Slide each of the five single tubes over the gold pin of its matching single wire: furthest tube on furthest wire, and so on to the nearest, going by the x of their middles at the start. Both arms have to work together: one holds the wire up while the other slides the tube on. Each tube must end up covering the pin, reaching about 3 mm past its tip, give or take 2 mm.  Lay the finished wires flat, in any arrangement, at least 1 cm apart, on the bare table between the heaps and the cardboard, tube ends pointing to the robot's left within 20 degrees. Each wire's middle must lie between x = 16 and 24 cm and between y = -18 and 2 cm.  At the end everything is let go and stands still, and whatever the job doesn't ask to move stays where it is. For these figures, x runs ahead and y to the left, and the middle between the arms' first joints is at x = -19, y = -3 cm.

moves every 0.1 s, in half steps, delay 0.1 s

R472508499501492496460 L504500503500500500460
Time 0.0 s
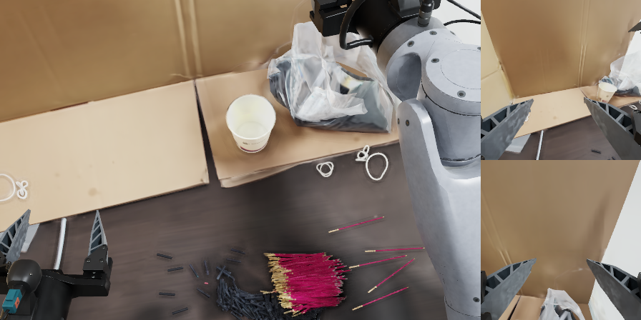C566 R530632375471526592596501529082e568656252 L445665307501527596600500499083e434635167

R441518500501486494460 L505498505500502500460
R431522501499484492460 L507498507500502500460
R431522499500482490460 L509498510500502502461
R431520499500482490473 L509498510500502502474
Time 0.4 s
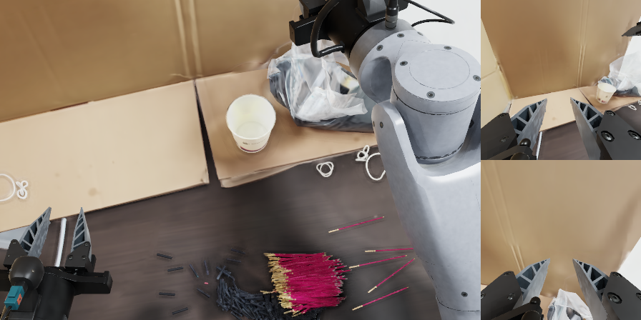C566 R517636375463528588592496540020e568656255 L446665308502527596600500498023e433636168

R433522499500484490490 L509496510500502500489
R434522497500482490500 L509498510
R432524495500482490500e513486529 L511496510502502502500
R436524497500482488500e511484530 L511496510
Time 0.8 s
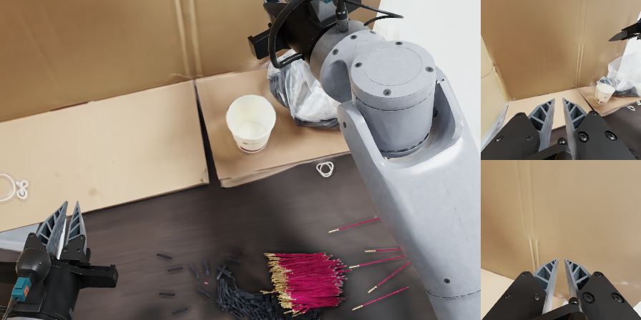C566 R503641374454531583585491551009e568654259 L448664310503527596600501497012e433638170

R436526497499480484500 L510498512500504502500
R436524497499480482500 L512498514
R443520499501482484500 L512496512
R446522497499482484500 L514496512500504502500
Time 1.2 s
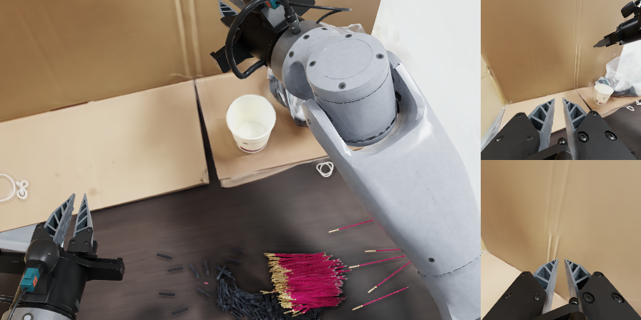C566 R490646373446538575576482563009e569650266 L450663312505527596600502495012e432640173

R442528494497480479500 L516496515
R454520496499484484500 L512496512
R458524497497484481500 L512496514500504502500
R451536492494480477500 L515496517
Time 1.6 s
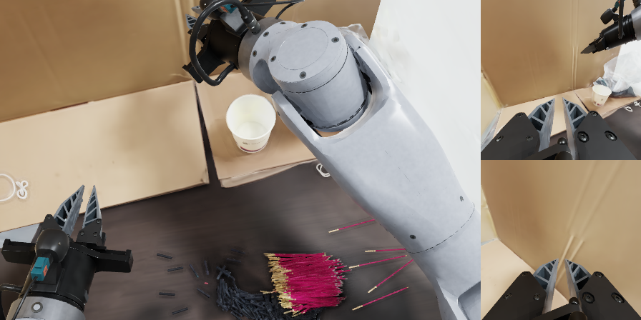C566 R479652371443547567564474573009e568646274 L452663314507528596600503492012e432642176

R466520496497486483500 L512496512
R470520497497486483500e498468538 L514496512502504502500
R461534489494480477500 L517496517
R465540488493478470500 L521494522500506502500
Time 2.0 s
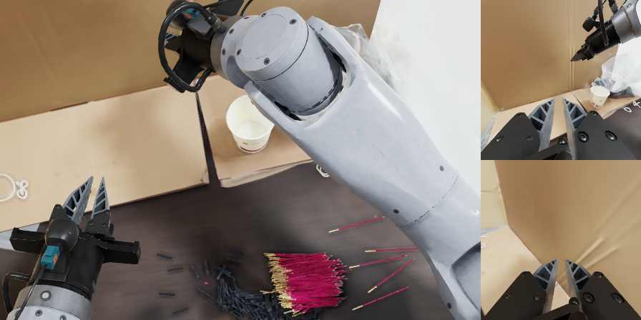C566 R471659368442559557549470582009e566639282 L456662317508527596599505490012e432644179

R473536491493480470500 L521494522
R479532490493480470500 L521494522502504502500
R486530489493480470500 L521494522501506504500
R495526491493482470500 L519494519499506504500
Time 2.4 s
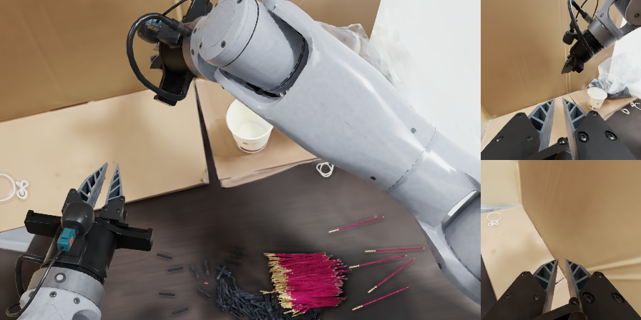C566 R467668365449574543529467590009e562630291 L460661321511528595599506486012e432647184

R501524492491484470500 L519494519
R511520494491484468500 L519494519500504502500
R517514495493484468500 L519494519500504502500
R525508496493486468500 L517494517502504502500
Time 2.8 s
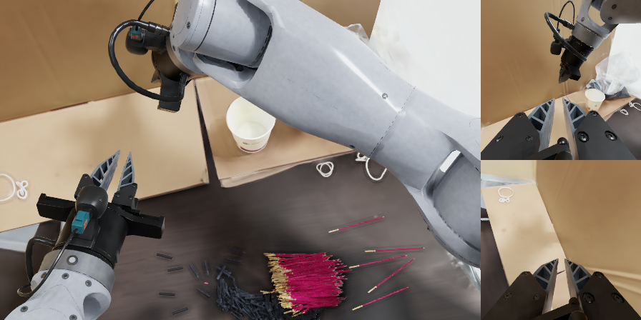C566 R469674362463587532510470595009e557619297 L463660325514528595598508484012e431650189

R531506497491486466500 L518496515500506502500
R536498500493488466500 L516498513
R536492502495490471500 L512496512
R528492503497492481500 L509498510500502500500
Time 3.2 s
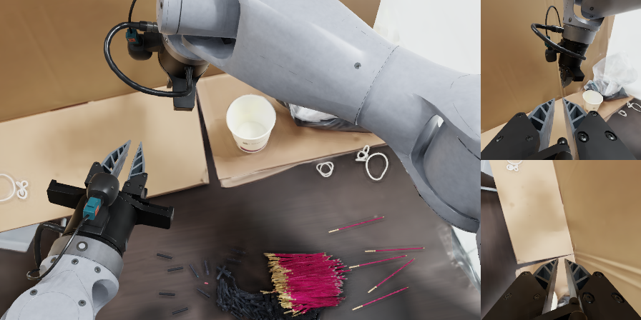C566 R477675361482596522496476597009e553610301 L466659328516529594598509481012e431651193

R522492504498496486500 L505498507
R520494501498496488500 L505500505
R516492503498496489500 L506500503500502502500
R516494503497498491500 L504500503
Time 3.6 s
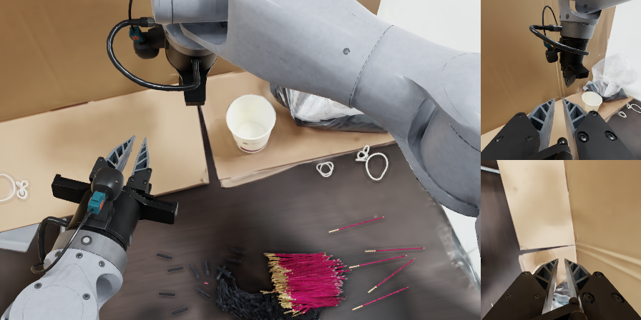C566 R481674361490597520491479597009e551605303 L467659329516529594598509480012e431652195

R514494502499498492500 L504500503
R514494500499496492500 L504500503
R514494500499496492500 L504500503
R510496502499498494500
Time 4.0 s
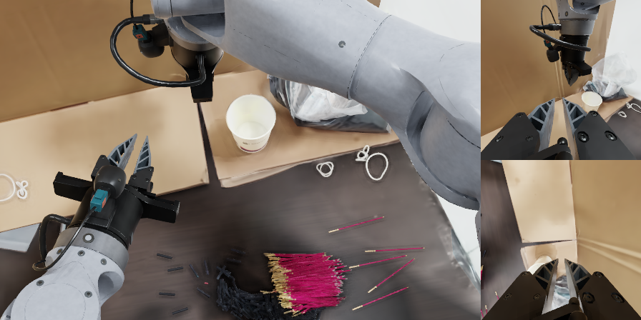C566 R484673361495598518488481597009e550602303 L468659329517529594597510480012e431652195

hold
hold
hold
hold
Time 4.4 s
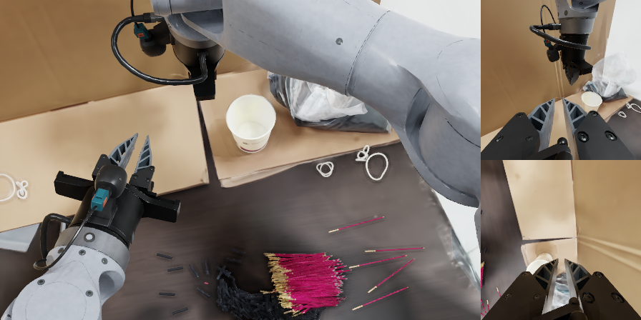C566 R485673361496598518487481597009e549600303 L468659329517529594597510480012e431652195

Re497470504
Re493440507
R508494512505500497500e487428506
R510494514507500495500e480424501
R513490522509500493500e470420497
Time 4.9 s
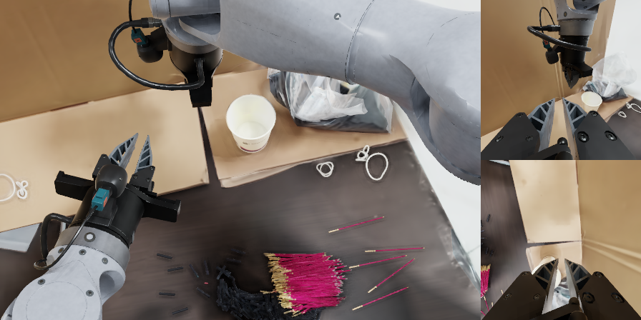C566 R483675357494599512488487598009e547591304 L468659329517529594597510480012e432653195

R514482535513500494500e463416492
R519480546517502495500e458414487
R522486540515502496500e447414479
R514492525508504499500e430408472
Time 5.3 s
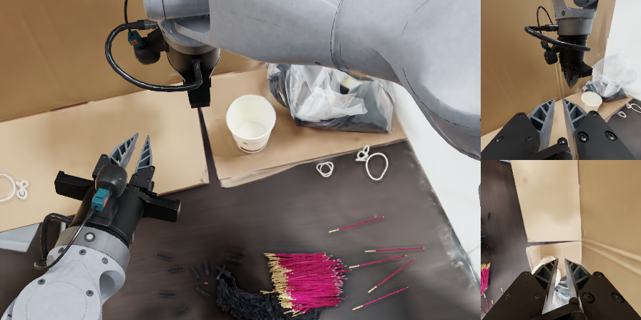C566 R483674359496599516486484598009e543583303 L468659329517529594597510480012e432653195

R511494520506504499500e409402463
R514490523506504499500e392400452
R517488529508506499500e382400444
R520482538510508500500e391408447
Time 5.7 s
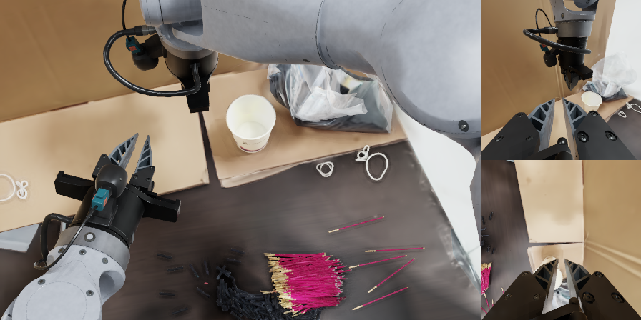C566 R482675356496599513483487598009e539580302 L468659329517529594597510480012e432653195

R523478544512510502500e401414451
R524472553514512502500e411422453
R525468557516512503500e420428456
R524466561518514503500e430434460
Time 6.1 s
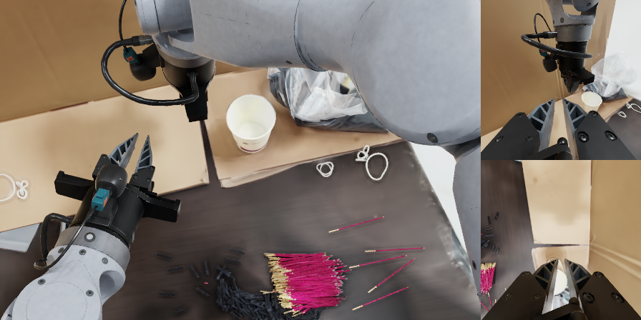C566 R482677353497599510481489598009e534576301 L468659329517529594597510480012e432653195

R526464565518514503500e439442464
R526462565520514503500
R523462567520514503500
R522468552513512504500e460462475
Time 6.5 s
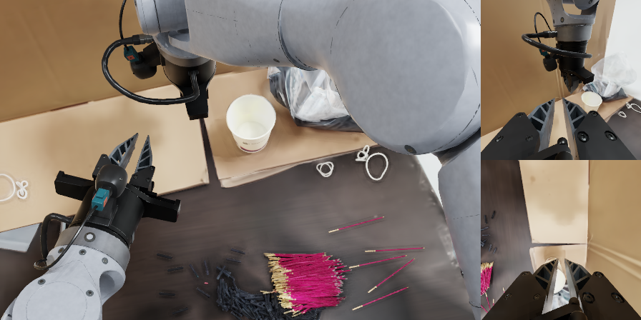C566 R482675356497599514482486597009e531573299 L468659329517529594597510480012e432653195

R521478542510512504500e458466475
R521474546514510502500
R520470552516510503500
R518470550514512502500e478476484
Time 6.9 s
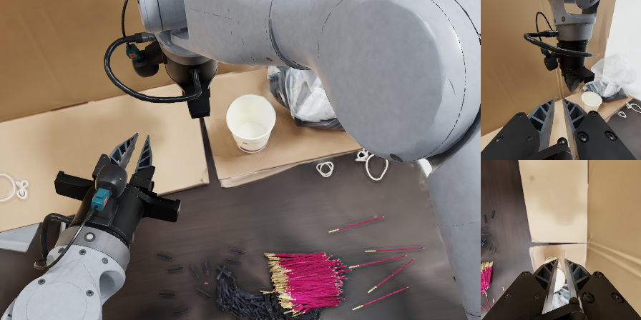C566 R483675357497599515483485597009e529572298 L468659329517529594597510480012e432653195

R513480531508510503500e480482487
R511482530508508501500
R511482532508508503500
R511482532508508503500
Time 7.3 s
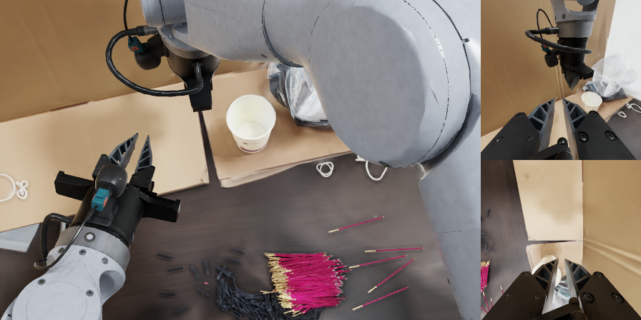C566 R484674359497599516483484597009e527570297 L468659329517529594597510480012e432653195

R507486519506508503500
R501492508501506504500
hold
hold
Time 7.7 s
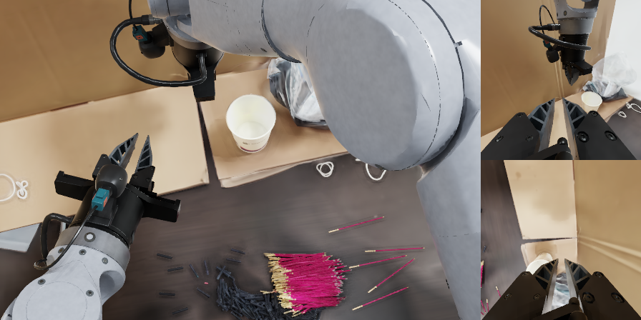C566 R485673361496598518486482597009e527569296 L468659329517529594597510480012e432653195

hold
hold
hold
hold
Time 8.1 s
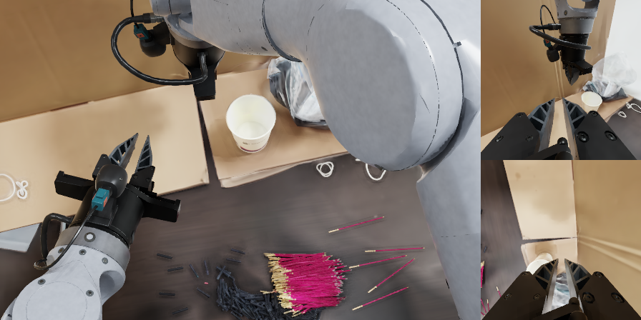C566 R485673361496598518487482597009e527568296 L468659329517529594597510480012e432653195

R511500494
R523500486498498500500
R539500474
R548500469496498499500
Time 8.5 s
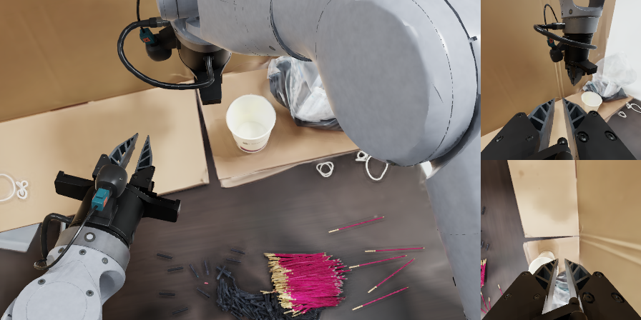C566 R489673358496598518486482597009e529565296 L468659329517529594597510480012e432653195

R555502462494498499500
R559502463496498497500
R563502462494496497500
R561504462494496499500
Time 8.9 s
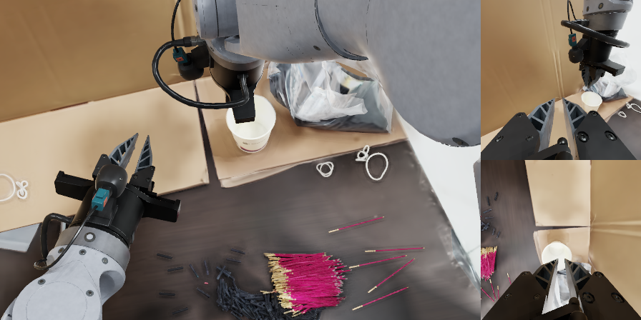C566 R500674350497599514482486597009e536558295 L468659329517529594597510480012e432653195

R561506463496498499500
R561508462494498499500
R552508466 L521496522499506504500
R545508471496498499500 L542492541499512508500
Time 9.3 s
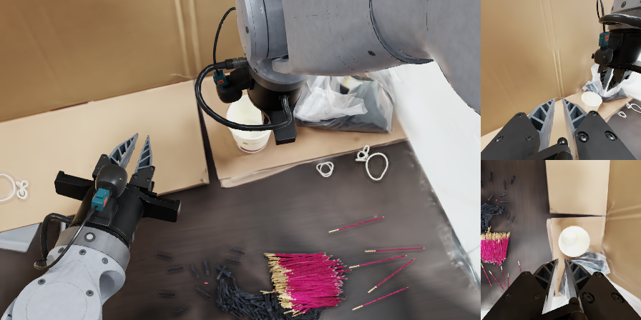C566 R511675344497599511481489597009e542554294 L469659331518530594597511478012e432653199

R539508472 L550482551501514506500
R541508474496498499500 L552484553501514508500
R541510472 L552486553500514510500
R541512474496500497500 L550484553500514510500
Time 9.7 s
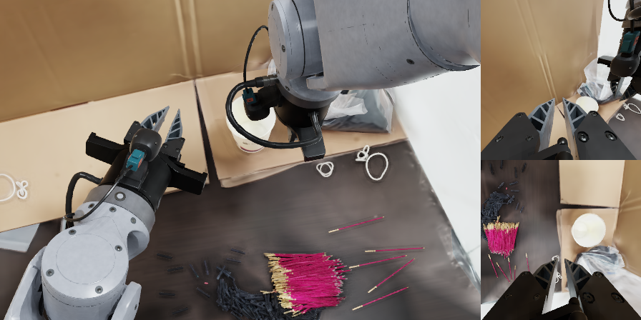C566 R519677338497600509478491597009e546551293 L480657341525532591593517468012e432656213

R539512472 L548486555500514510500
R537514474496498499500 L547486557500516512500
R537514474 L546488554500516514500
R541518472496498499500 L541488559499518518500
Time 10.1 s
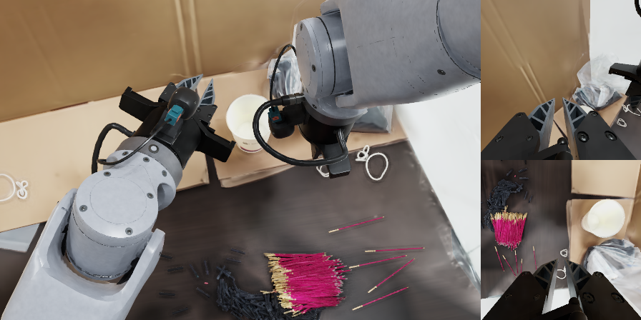C566 R527680333498600507477493597009e549550293 L489655352532536588587525458012e432655230

R544522469496496499500 L540494561497520520500
R536518476 L528492551497514516500
R537526472494498499500 L522502548493514519500
R544534467494498499500 L522514550489518527500
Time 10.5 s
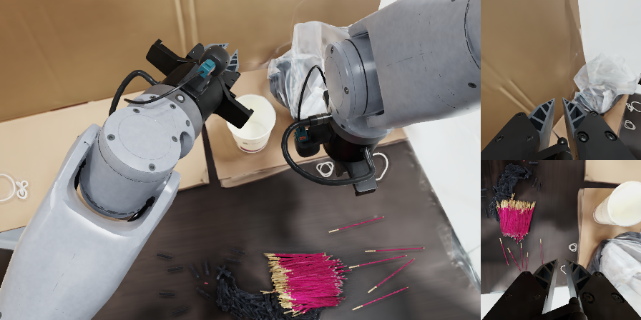C566 R534684329499600505474495597009e553551293 L497656362538545581577533446012e432649247

R549544463494498499500 L512516549487518528500
R544548465494498499500 L505522541483516528500
R535550469494498499500 L496524534483514530500
R529550472494498499500 L491526527481514529500
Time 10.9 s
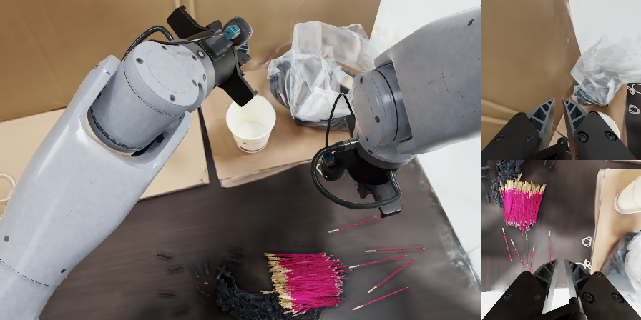C566 R543692323499600502472498596009e555556296 L498662370536562570562540432012e431638262

R521546481 L483526519481512527500
R516544487 L475524516481510527500
R510538491 L468526509479510529500
R506532491 L464522506479510529500
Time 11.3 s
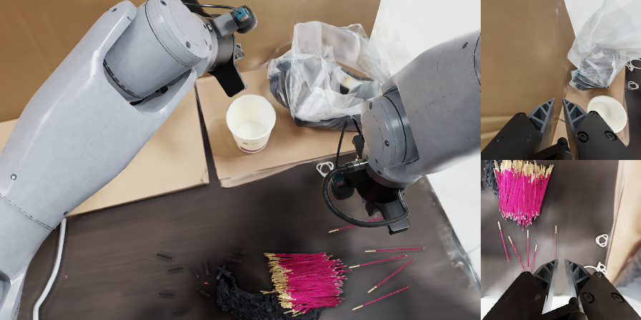C566 R546701321500600501472499596009e556562299 L494669372528578556547539421012e431626273

R503522494 L457520503481508529500
R501518496 L455516501481508529500
R500510498 L454512494481508527500
R498504498 L458506495484506524500
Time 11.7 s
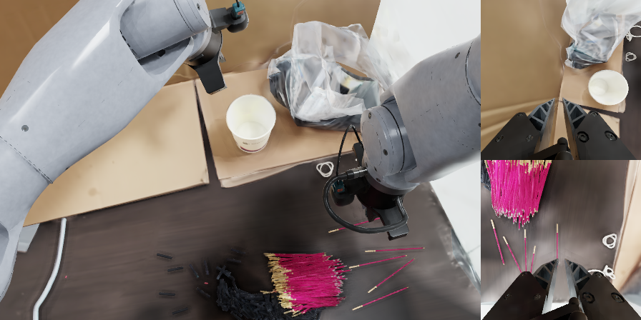C566 R546704320500600501472499596009e556565300 L485673370514590541535534413012e433615280

L466506496487506518500
L474502498491504515500
L476500496494502513500
L483500495494502509500
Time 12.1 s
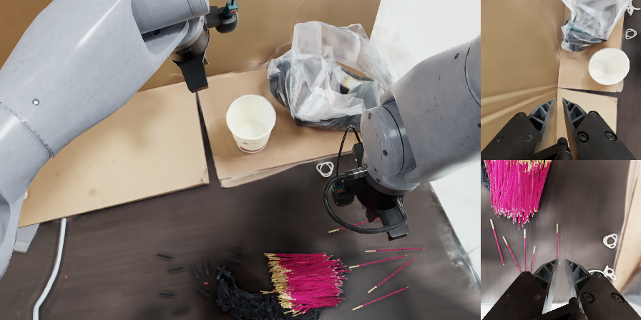C566 R546704321500600501472499596009e556565300 L479674369504594534528531409012e435609283

L485500495495502507500
L485500495495502507500
L486500498495504507500
L486500498495504507500
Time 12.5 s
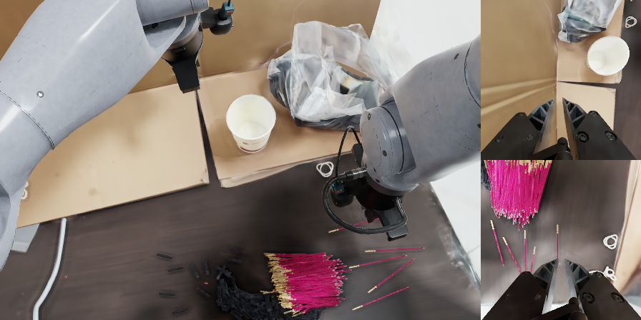C566 R546704320500600501472499596009e556565300 L476674368500596530525529408012e436606284

L490500498
hold
hold
hold
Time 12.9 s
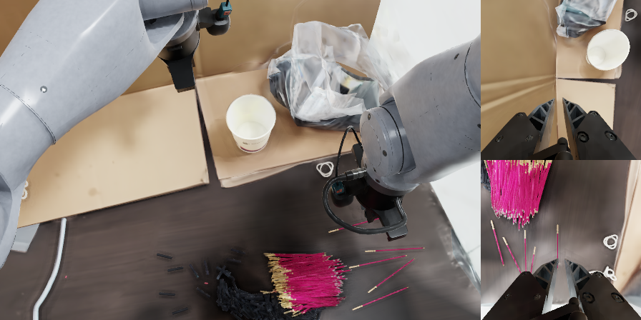C566 R546704320500600500472499596009e556565300 L475674368498596528524528407012e437603284

hold
Le499470506
Le498440510
L487496506e504428511
L483496507503500507500e512426510
L479488517507500509500e523420510
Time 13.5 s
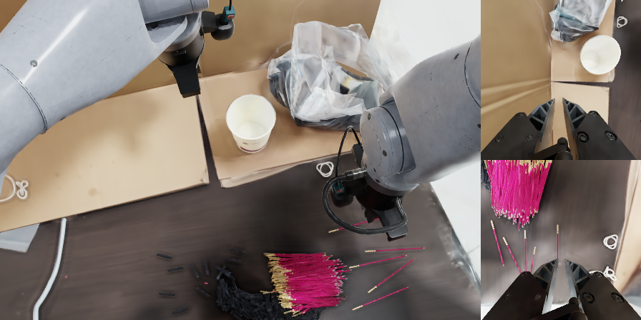C566 R546704320500600500472499596009e556565300 L479677364503597523525522406012e438595286

L471478530512498510500e531412507
L464478535512498510500e542412505
L463484528511496510500e554408503
L474490520507496505500e575400502
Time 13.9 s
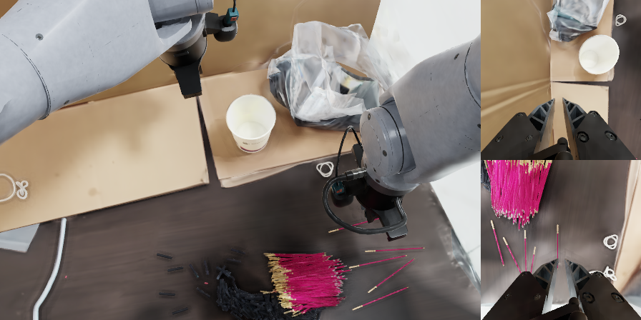C566 R546704320500600500472499596009e556565300 L478676365501597525523524406012e440588287

L474488522507494505500e591392501
L472486524507494505500e587396500
L467484525510492504500e583400500
L465482529510492504500e579404499
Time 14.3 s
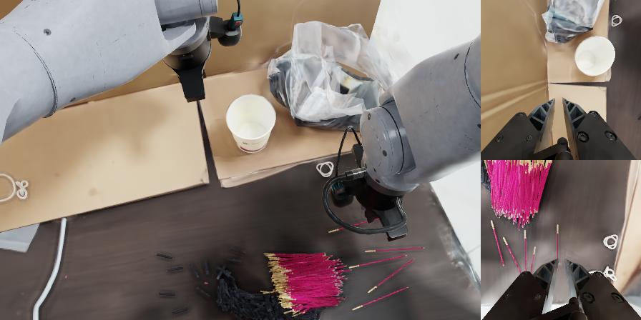C566 R546704320500600500472499596009e556565300 L480677364501597523521523405012e442586287

L461480530512490504500e575406498
L458478534512490504500e571410498
L456476535512490504500e567414497
L455476537513488504500e565418497
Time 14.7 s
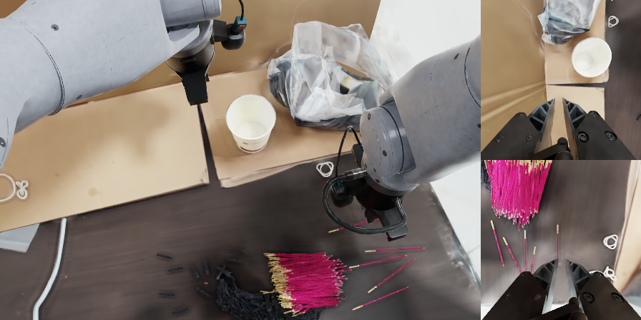C566 R546704320500600500472499596009e556565300 L481678363502597522520522404012e444584287

L453474539513488504500e561422496
L451472540513488504500e558424495
L450472542515486505500e554428495
L448470544515486505500e549432496
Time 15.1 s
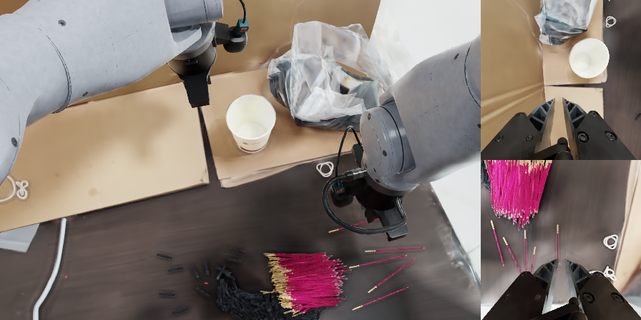C566 R546704320500600500472499596009e556565300 L481677364502597523520523405012e447581287

L452478533511488506500
L462482524509492506500
L477490516506492501500e514480498
L480494511504492501500e514484498
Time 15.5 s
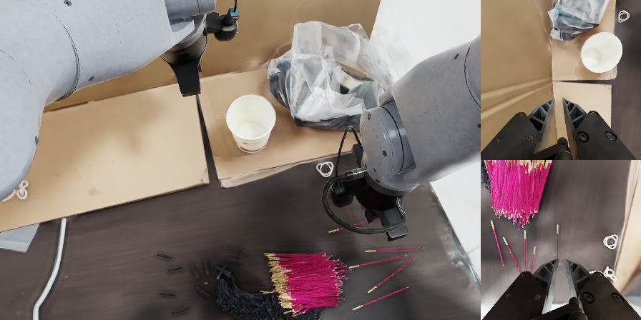C566 R546704320500600500472499596009e556565300 L478676366499597526522526406012e450576287

L479490515504494501500
L479490517504492499500
L479490517506492499500
L488494508502494498500
